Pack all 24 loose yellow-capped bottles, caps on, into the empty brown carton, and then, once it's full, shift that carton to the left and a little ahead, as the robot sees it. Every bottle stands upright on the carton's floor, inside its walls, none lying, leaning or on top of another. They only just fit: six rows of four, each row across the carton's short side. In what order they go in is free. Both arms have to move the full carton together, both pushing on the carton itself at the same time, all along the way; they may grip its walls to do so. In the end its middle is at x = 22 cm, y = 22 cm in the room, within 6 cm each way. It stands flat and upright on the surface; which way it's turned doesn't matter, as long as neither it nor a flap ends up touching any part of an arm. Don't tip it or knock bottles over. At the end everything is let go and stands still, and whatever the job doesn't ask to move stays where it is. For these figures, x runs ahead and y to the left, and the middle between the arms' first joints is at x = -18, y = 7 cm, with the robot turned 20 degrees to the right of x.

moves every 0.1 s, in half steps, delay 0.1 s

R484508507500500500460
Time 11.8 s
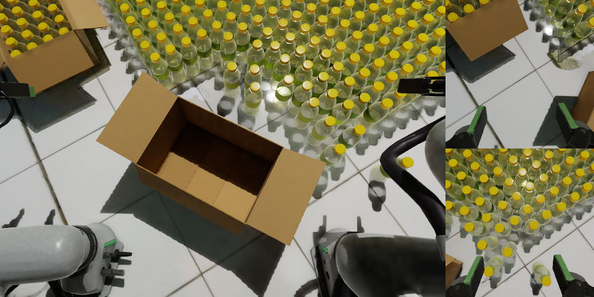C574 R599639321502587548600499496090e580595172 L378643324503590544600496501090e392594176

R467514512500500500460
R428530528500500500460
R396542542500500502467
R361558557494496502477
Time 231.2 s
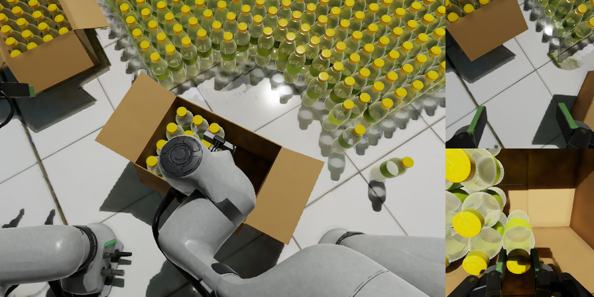C574 R480694275500600500588500453040e563574209 L378643324503590544600496501090e392594176

R504422500
R510386497
R549386529
R587402559
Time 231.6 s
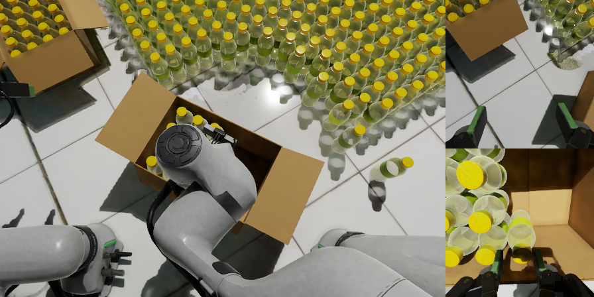C574 R480685278500600500587500451045e565574207 L378643324503590544600496501090e392594176

R624440587498494498500
R641470598496494498500
R647492600494494498500
R647500600494494498500
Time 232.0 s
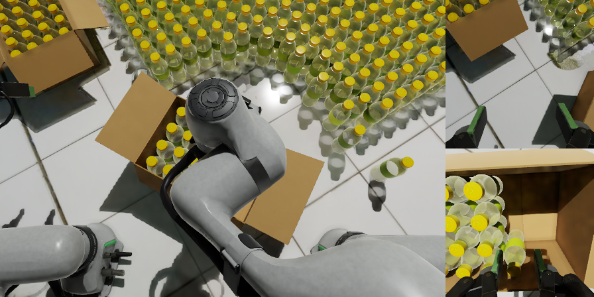C574 R498676296500600502587501450045e568575204 L378643324503590544600496501090e392594176

R643500602494494500500
R639500604494492502500
R633502605494492502500
R630504609494492504500
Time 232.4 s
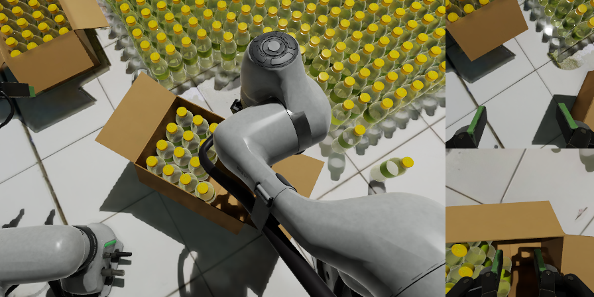C574 R518675312502600502587499450045e567573208 L378643324503590544600496501090e392594176

R626506611494492504500
R622504615494492506500
R618506618494492506500
R616510620494492506500
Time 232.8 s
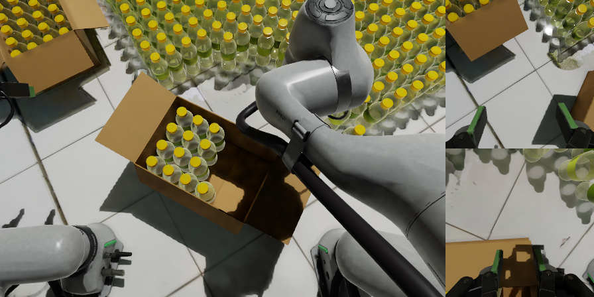C574 R543675332503600502587498450045e569571221 L378643324503590544600496501090e392594176

R608518616494492506500
R598524609494494506500
R583532597494494506500
R570536584494492506500
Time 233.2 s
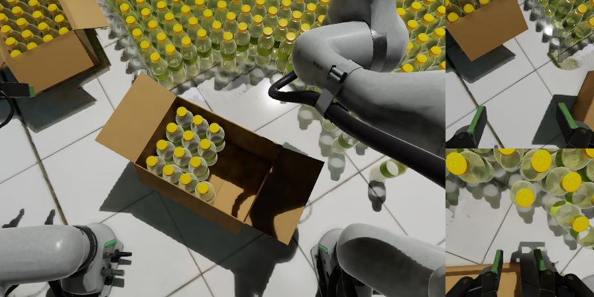C574 R559678347503600502587498450045e573569235 L378643324503590544600496501090e392594176

R551542565496492506500
R537544550496492506500
R518540531496494504500
R507532516496494504500
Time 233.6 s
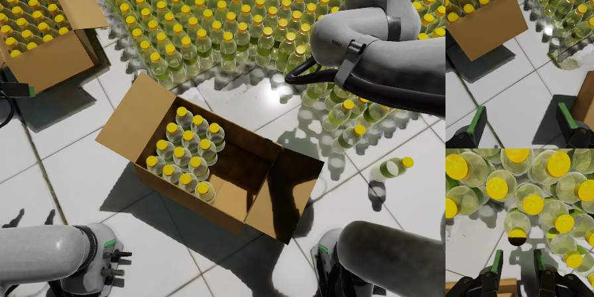C574 R569685357502600501587499451045e579570248 L378643324503590544600496501090e392594176

R500518508498494504500
R498508502498494502500
hold
hold
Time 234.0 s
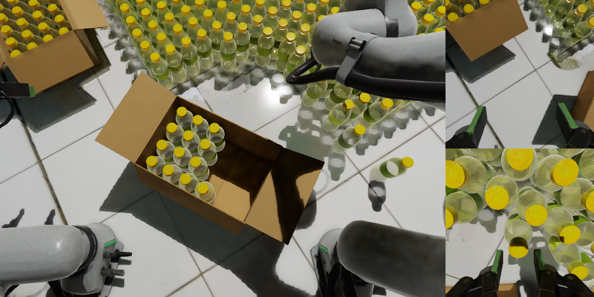C574 R569688359501600500587499451045e580571251 L378643324503590544600496501090e392594176

R500496498
R498498496
R498498496
R500498496
R500498496
R498498496
R500498496
R500498496
R498500494
R500500494
R500500494
R500500494
R500500494
R500500494
R498500494
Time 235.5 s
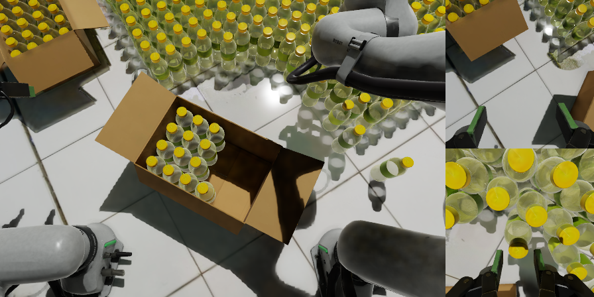C574 R570687359501600501588499452045e580571251 L378643324503590544600496501090e392594176

R496500494
R494500494
R494498494
R496498496
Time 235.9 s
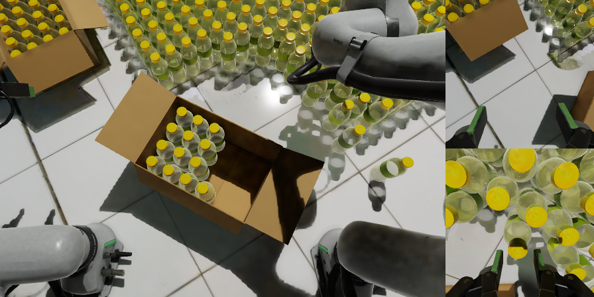C574 R569687359501600500588499453045e580571251 L378643324503590544600496501090e392594176

R498498498
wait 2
R498510498
R498522498
R498536498
R498546500
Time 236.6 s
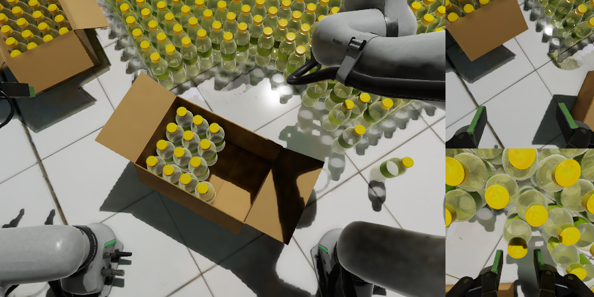C574 R569689358501600498589499454045e581571252 L378643324503590544600496501090e392594176

R500544502
R500538504
R502524504
R504514506506502498500
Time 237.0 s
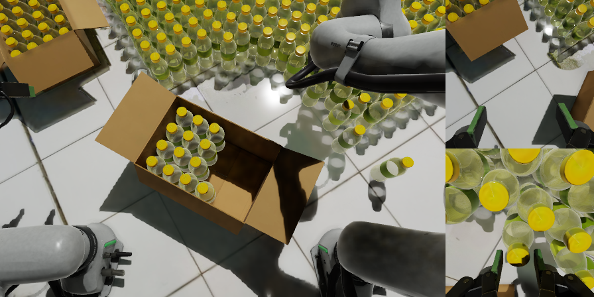C574 R568694357499600497589499454045e582572255 L378643324503590544600496501090e392594176

R504508506506502496500
R506506504506502496500
R504504504506502496500
R504504504506502496500
R504504504506502496500
R506504504506502496500
R506504504506502496500
